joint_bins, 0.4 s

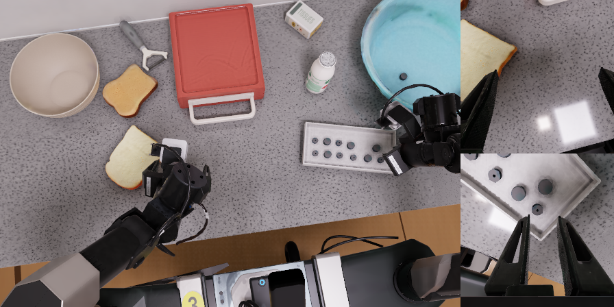R joints -2 92 -46 25 8 -26, 260 -313 91, 22 12 -97, 44 -90 -1, 23. L joints -48 92 -47 5 24 -23, 280 126 144, 62 -16 -77, -25 -97 0, 94. Camera 109 54 987, 22 -3 -98, -15 -99 0

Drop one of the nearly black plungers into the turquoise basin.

129 131 140 112 128 129 60 128 128 128 128 128 128 255
